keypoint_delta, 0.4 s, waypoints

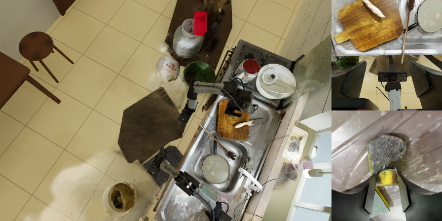R 319 1595 -197, 16 92 -35, -86 -5 -50, 44. L 434 1283 445, 42 88 -23, -48 0 -87, 87. Camera 1638, 0 95 32, 100 0 0

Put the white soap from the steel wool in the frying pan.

R514484661515497526547501507 L500500500
